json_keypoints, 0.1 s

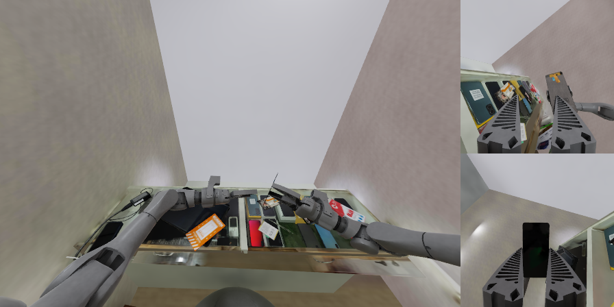R 483 -167 220, 51 85 15, 33 -3 -94, 64. L 513 -74 167, 18 -98 -10, -55 -18 82, 91. Base. Camera 46 26 662, 87 0 -50, 0 -100 0
{"right": {"points": [421.1, -268.6, 201.8, 468.7, -166.0, 260.0, 496.4, -168.4, 180.3]}, "left": {"points": [491.0, 43.5, 178.2, 482.7, -84.0, 211.7, 543.2, -63.8, 121.5]}, "base": [0.0, 0.0, 0.000]}

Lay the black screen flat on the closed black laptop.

{"right": {"points": [421.2, -268.7, 201.9, 470.1, -166.1, 255.9, 495.0, -168.3, 184.3]}, "left": {"points": [479.2, 51.6, 180.6, 477.1, -71.9, 228.6, 529.6, -60.0, 129.8]}}
